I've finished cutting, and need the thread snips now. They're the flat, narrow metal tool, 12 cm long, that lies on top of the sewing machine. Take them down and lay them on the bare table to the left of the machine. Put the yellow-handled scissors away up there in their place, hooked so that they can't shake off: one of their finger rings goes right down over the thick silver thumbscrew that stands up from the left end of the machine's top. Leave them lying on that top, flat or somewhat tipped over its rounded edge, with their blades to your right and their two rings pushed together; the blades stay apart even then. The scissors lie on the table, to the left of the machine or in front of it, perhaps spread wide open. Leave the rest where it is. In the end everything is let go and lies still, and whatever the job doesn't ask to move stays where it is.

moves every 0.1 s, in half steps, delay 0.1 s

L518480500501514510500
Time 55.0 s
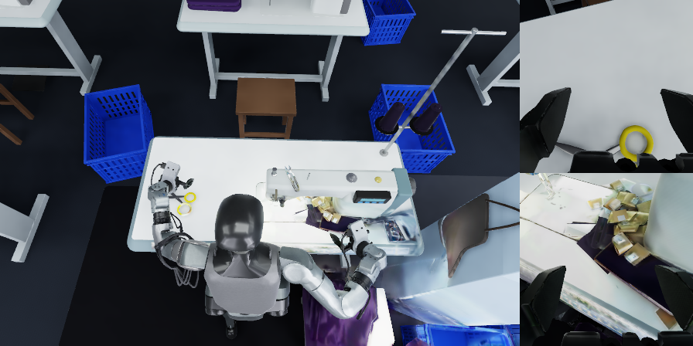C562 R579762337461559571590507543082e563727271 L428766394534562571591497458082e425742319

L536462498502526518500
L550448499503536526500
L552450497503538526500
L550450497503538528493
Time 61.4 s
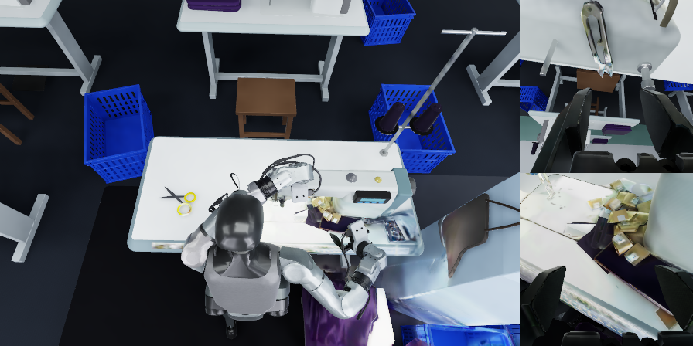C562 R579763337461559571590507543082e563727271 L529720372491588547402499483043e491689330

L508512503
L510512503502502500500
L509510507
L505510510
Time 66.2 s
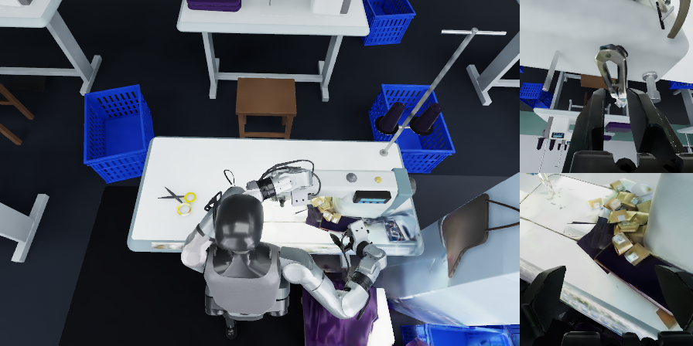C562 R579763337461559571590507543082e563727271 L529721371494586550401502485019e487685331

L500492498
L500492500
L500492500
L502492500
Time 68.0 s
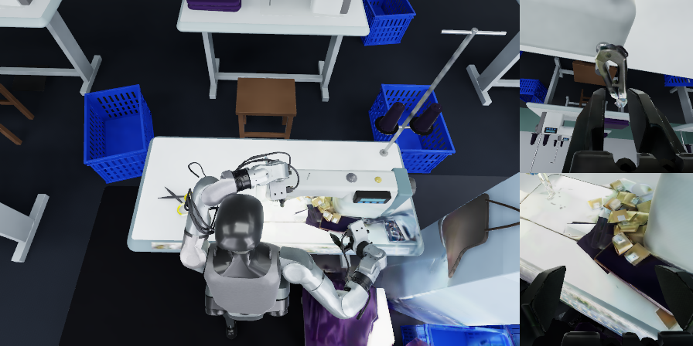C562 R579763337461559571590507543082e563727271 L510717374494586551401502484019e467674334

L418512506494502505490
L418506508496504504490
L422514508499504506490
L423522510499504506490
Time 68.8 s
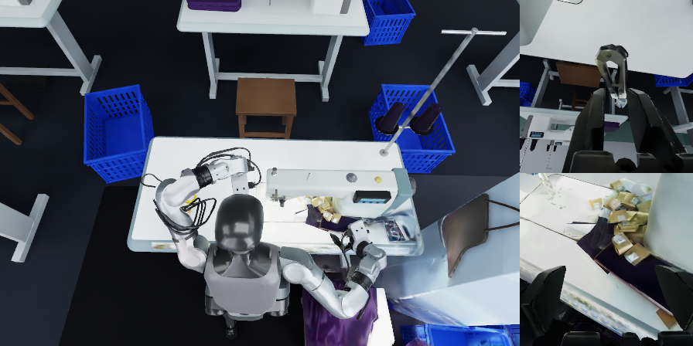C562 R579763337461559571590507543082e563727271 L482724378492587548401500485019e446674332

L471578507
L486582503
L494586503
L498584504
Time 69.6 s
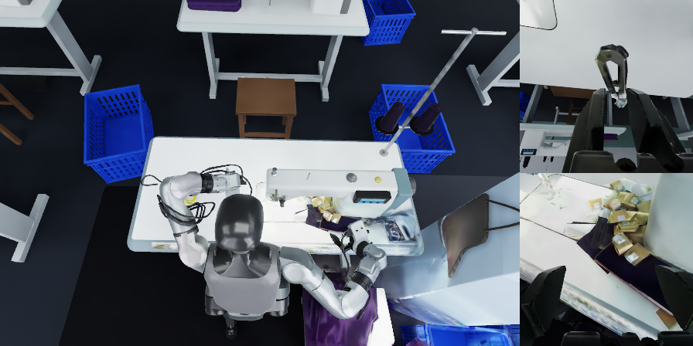C562 R579763337461559571590507543082e563727271 L477753380491588547401498484019e446685341

L504580504e509558533
L509578505
L511572511506504497490
L507576509
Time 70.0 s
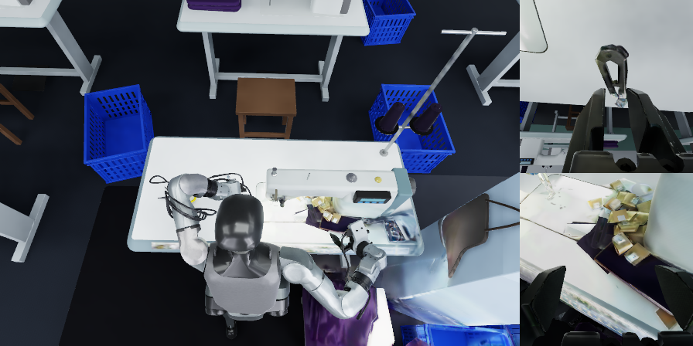C562 R579763337461559571590507543082e563727271 L477769380490588546401497485019e449695347

L505570508
L507560507
L505548506
L504540504e498542504
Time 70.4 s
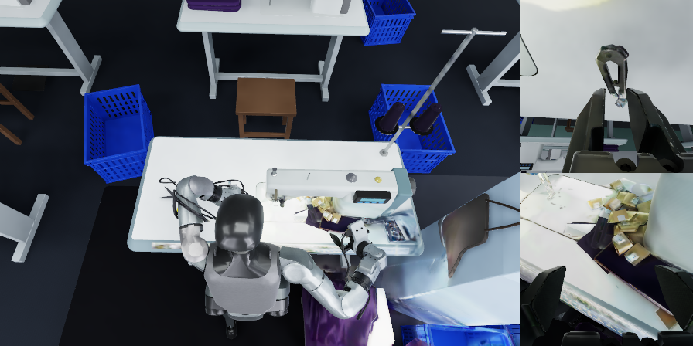C562 R579763337461559571590507543082e563727271 L477781381491588547401498485019e452704350

L504532502e494538503
L510524501
L512512501
L512512497
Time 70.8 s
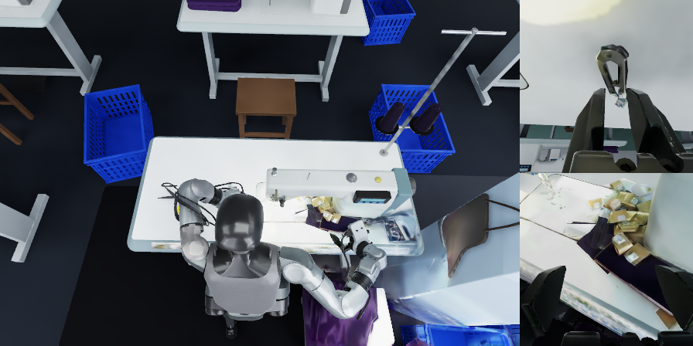C562 R579763337461559571590507543082e563727271 L477785382491587548401498484019e452709350

L510514495
L509518493
L510518495
L508518495
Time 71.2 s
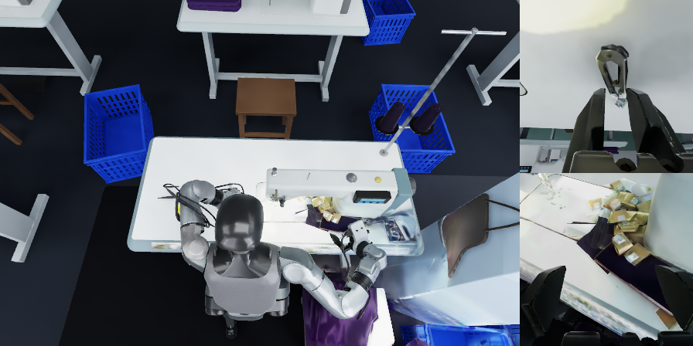C562 R579763337461559571590507543082e563727271 L477788382491587548401498484019e452711350

L508512495e496516498
L506508495e494512499
L510502495498504498518
L509502493498504498518
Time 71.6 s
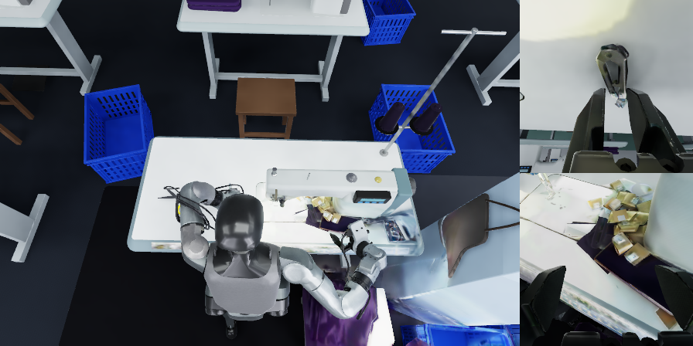C562 R579763337461559571590507543082e563727271 L477789382491587548401498485021e452713350

L509502493498504498514
L507502493
L507502493
L505502493
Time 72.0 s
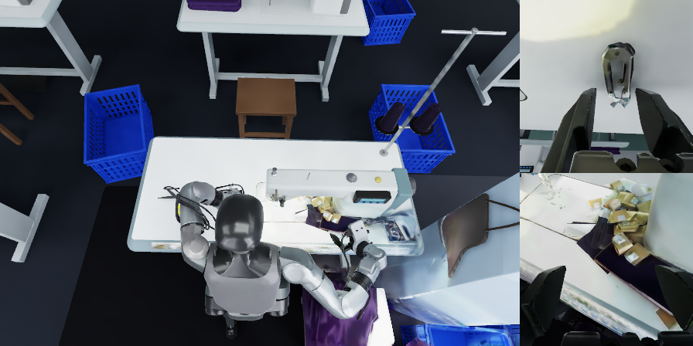C562 R579763337461559571590507543082e563727271 L478789382492587548401499486035e452713350

L504502496
L502502498
hold
hold
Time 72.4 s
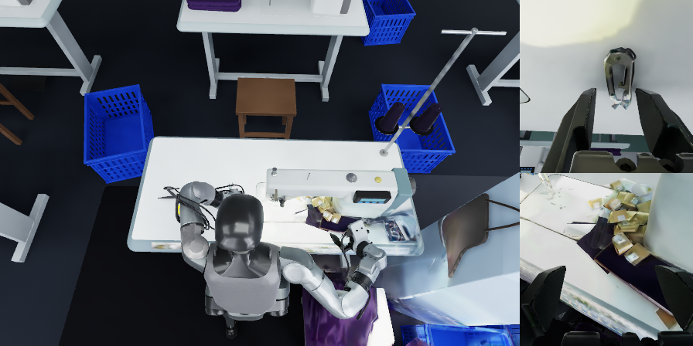C562 R579763337461559571590507543082e563727271 L478789381492588548401499486035e451712350

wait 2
L493464495500496500500
L489428489500492500500
L463436488498478498500
L440470484494466497500
L422496485493458495500
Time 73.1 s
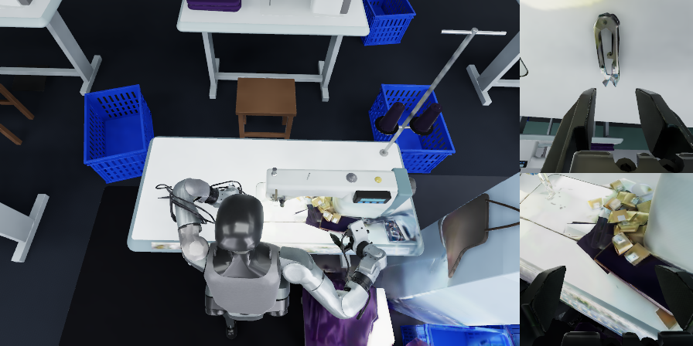C562 R579763337461559571590507543082e563727271 L471780380487588546403499476035e446706348

L423500491495456494500
L421504492493456495500
L419504492494456497500
L417504492493456495505
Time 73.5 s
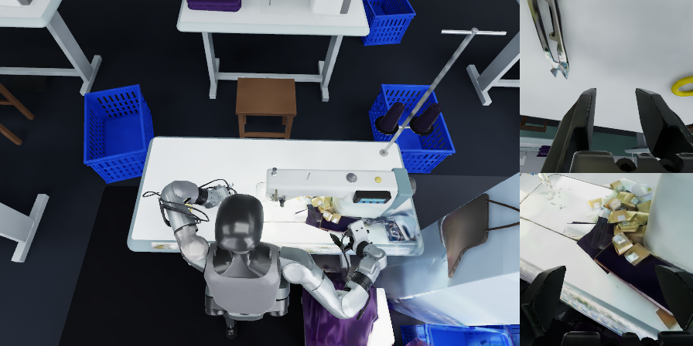C562 R579763337461559571590507543082e563727271 L457780379478590539413500451035e438706345

L419504494495456494505e457508476
L417504494495454494500
L419502496496456496500
L421500498496456496500
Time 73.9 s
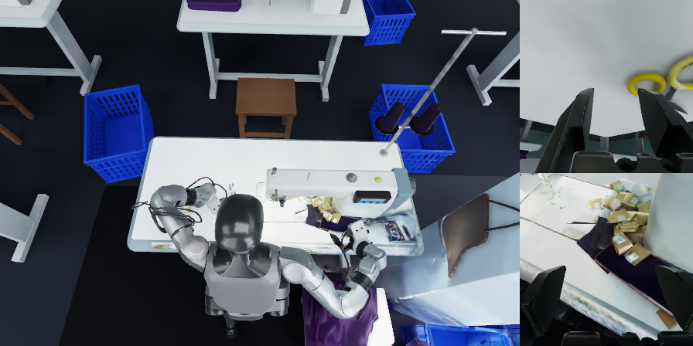C562 R579763337461559571590507543082e563727271 L442781378471591530429500430040e431706341

L419502494493456495500
L447502495496470496500
L451502497496472496500
L455504496496472496500
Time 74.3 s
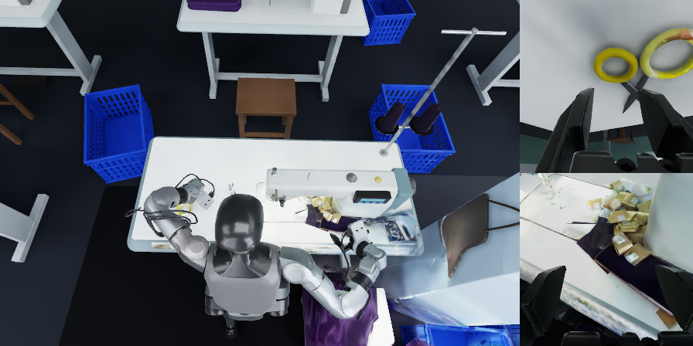C562 R579763337461559571590507543082e563727271 L431781378467592521444499417040e427706338

L449504495498470496500
L466502497498480496500
L472500499498484498505
L474500499498484498505
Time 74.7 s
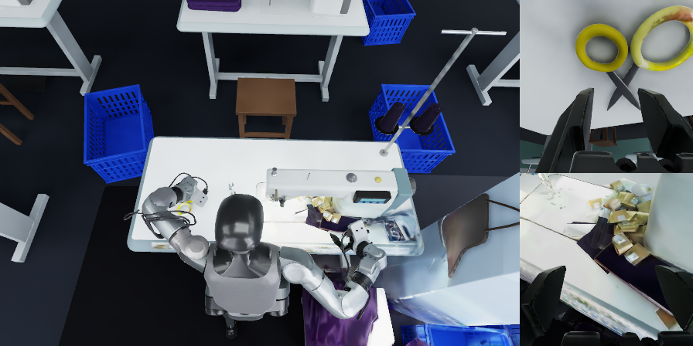C562 R579763337461559571590507543082e563727271 L425781378466593515455499411042e426707337

L472500497500484498500
L474500497500486498500
L478500498500488498500
L480502498498488498500
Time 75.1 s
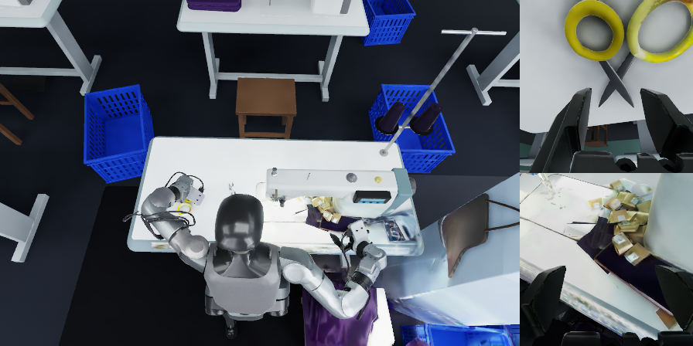C562 R579763337461559571590507543082e563727271 L421782377466593513462498408044e425707337

L480502498498486498500
L480500498500486498500
L488500499500492498500
L494500499
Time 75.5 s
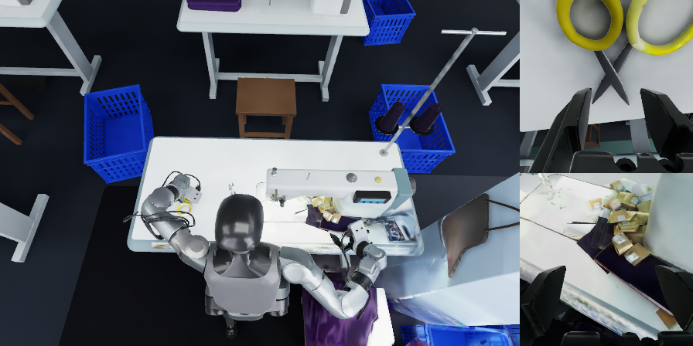C562 R579763337461559571590507543082e563727271 L418782377466593510467498406044e425708337

L494500499
L496500496
L496500498
L496500496
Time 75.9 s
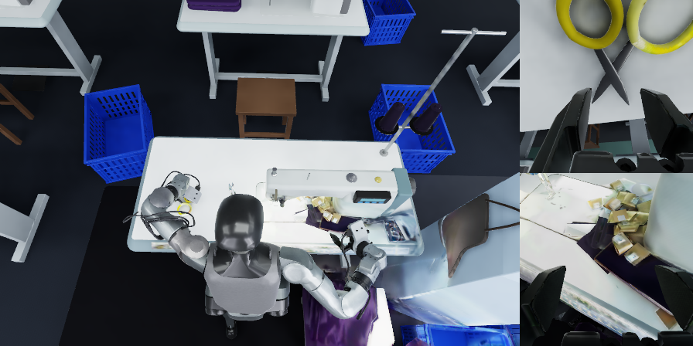C562 R579763337461559571590507543082e563727271 L418782377466593510467498406044e425708337

hold
hold
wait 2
L498506502
L497510506
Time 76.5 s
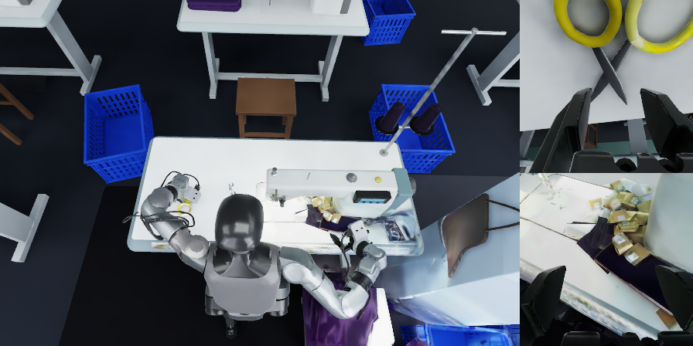C562 R579763337461559571590507543082e563727271 L417782377466593509468498405044e425708337

L495510509
L497510510
L497512508
L499512508
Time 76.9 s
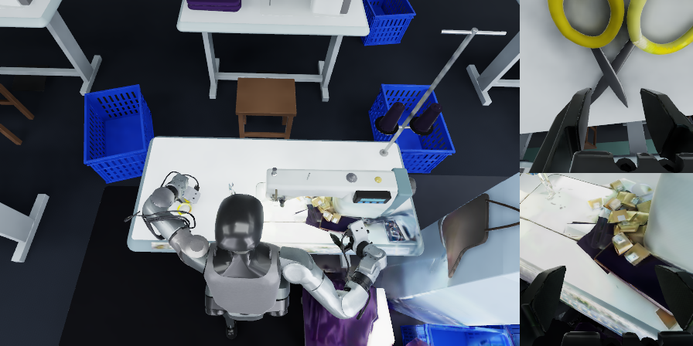C562 R579763337461559571590507543082e563727271 L416784378465593508468497405044e426710338

L499512508
L501514506
L500512504
L500512504
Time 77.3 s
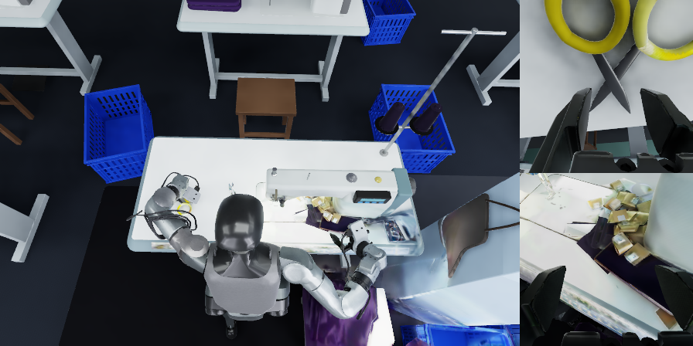C562 R579763337461559571590507543082e563727271 L416787378466593509468497405044e427712339

L500514504
L500510504
L500508504
L500510504
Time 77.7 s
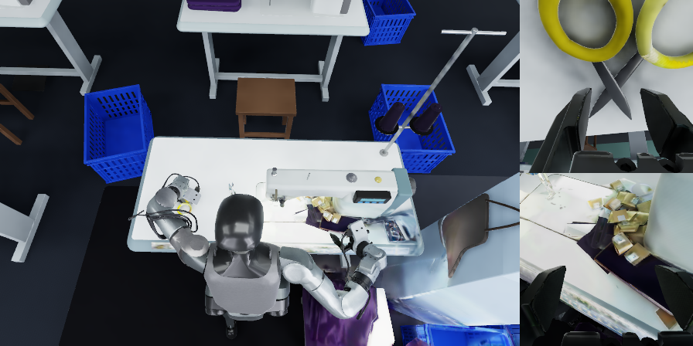C562 R579763337461559571590507543082e563727271 L416789378466593509468497405044e428713339

L500514502
L500512502
L500512502
L502516498
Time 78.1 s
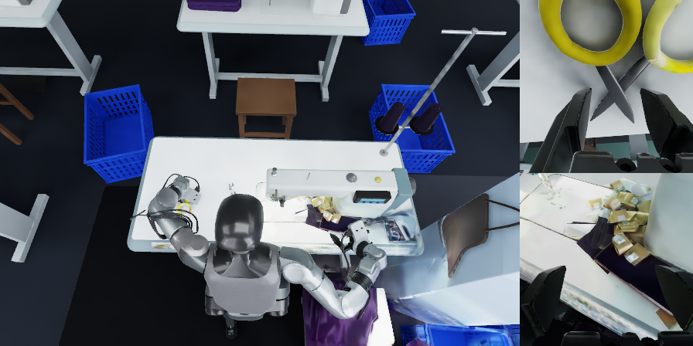C562 R579763337461559571590507543082e563727271 L416790379465593510469499405044e428714339

L502516496498500498460
L500500500500500500460
L500500500500500500470
L504502500500502500482
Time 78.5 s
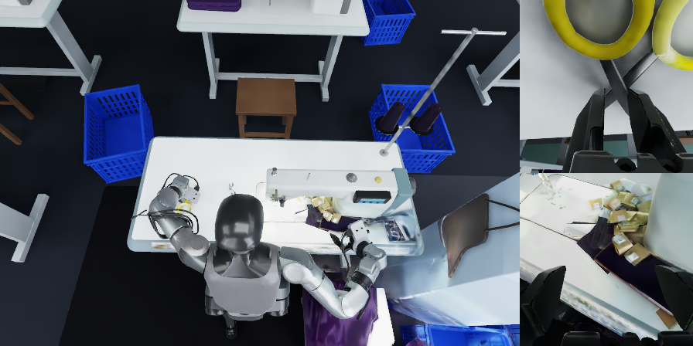C562 R579763337461559571590507543082e563727271 L415790380465593510471499404019e428715340

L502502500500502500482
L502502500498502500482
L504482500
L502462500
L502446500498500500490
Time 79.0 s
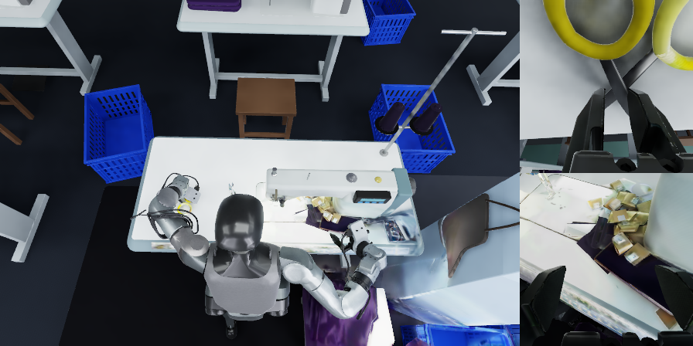C562 R579763337461559571590507543082e563727271 L416787380466593510471499404014e428713339

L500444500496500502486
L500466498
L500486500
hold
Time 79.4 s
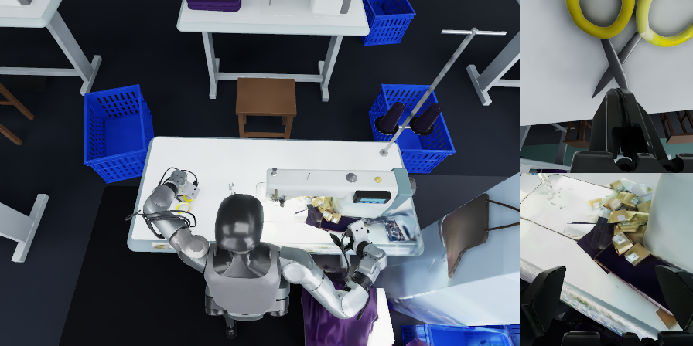C562 R579763337461559571590507543082e563727271 L416781380465593508472498404000e426709338

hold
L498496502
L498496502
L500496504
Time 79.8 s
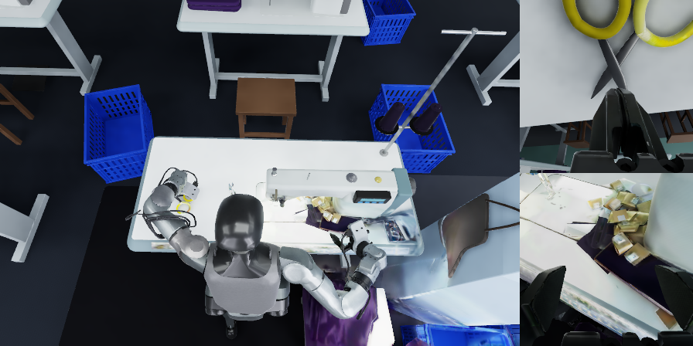C562 R579763337461559571590507543082e563727271 L415780380465593508471497404000e426708338

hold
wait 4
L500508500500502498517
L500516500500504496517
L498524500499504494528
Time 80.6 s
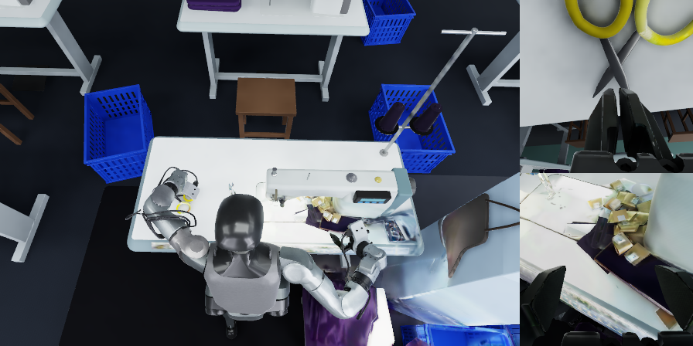C562 R579763337461559571590507543082e563727271 L416781380465593508470497405015e427709338

L498524498499502492518
L500524500499500494516
L502522500499500494508
L502520500
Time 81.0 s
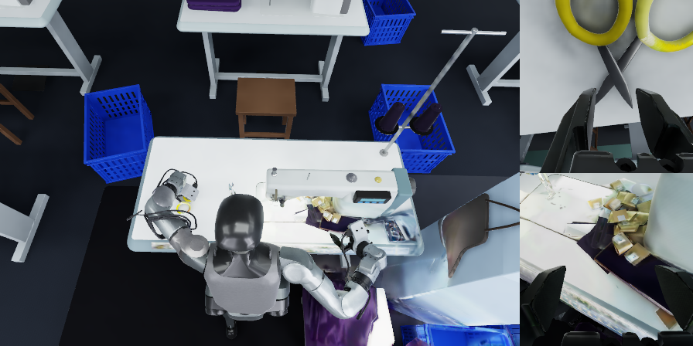C562 R579763337461559571590507543082e563727271 L415785380468594508467497406039e427711339

L500518498
L502518498
L500520498
L500516498
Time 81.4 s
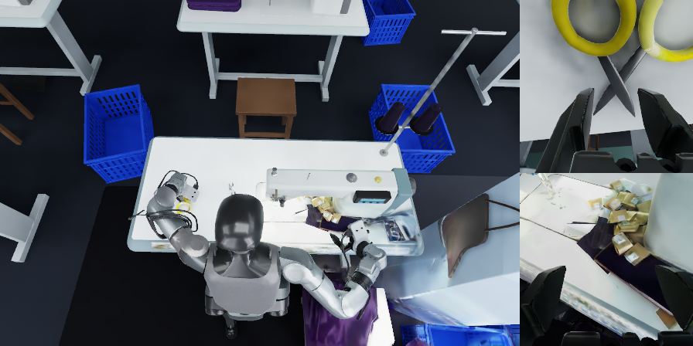C562 R579763337461559571590507543082e563727271 L416788380468595508467497406039e428713339

L500510498
L500506496
L500504496
L500504496
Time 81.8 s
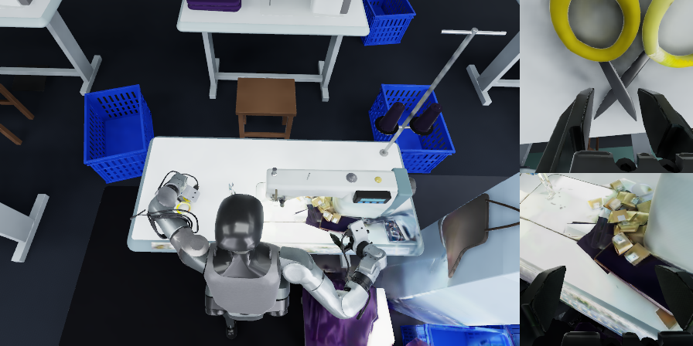C562 R579763337461559571590507543082e563727271 L416789380469595509467498406039e428714340

L500504496
L500504496
L500504496
hold
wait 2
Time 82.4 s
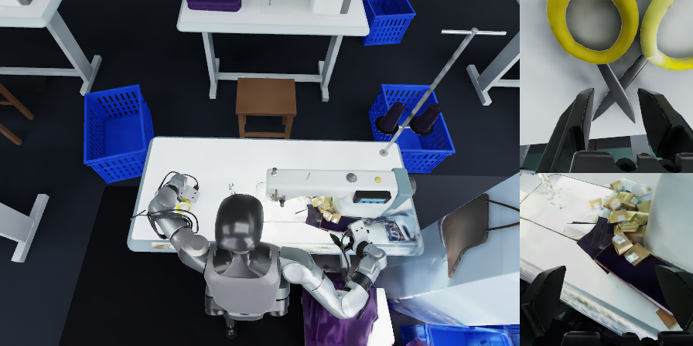C562 R579763337461559571590507543082e563727271 L416789380469595508468498405039e428714339

hold
L500506500
L498512500
L498508500
L500504502
L502504498
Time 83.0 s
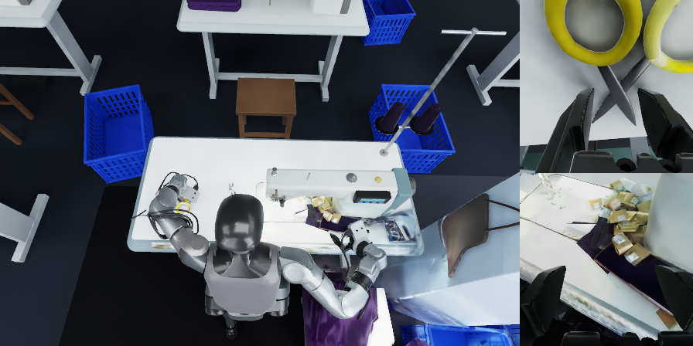C562 R579763337461559571590507543082e563727271 L415790380469595509468498405039e428715340

L502504498
L502504498
L502504498498500500460
L502504498498500500460
L502504496498500500475
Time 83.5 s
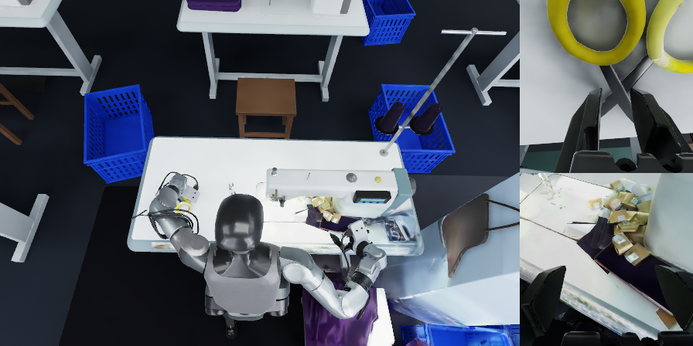C562 R579763337461559571590507543082e563727271 L415790381469595509469499405015e429715340

L502504496498500500486
L502502496498500500487
L502504496498500500487
L502504496
L502502496
L502504496
L502504496
L500502496
L502502496
